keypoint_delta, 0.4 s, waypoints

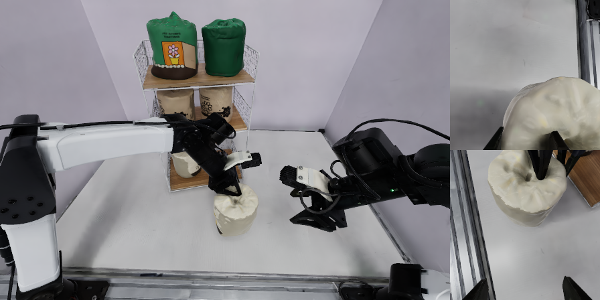R 173 374 232, -58 79 22, 28 -6 96, 66. L 41 424 318, 60 79 -12, 3 -17 -98, 38. Camera 590, 1 66 76, 100 -2 0

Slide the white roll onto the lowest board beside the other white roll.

R452497494504502485477486498 L504499495494498493498501484
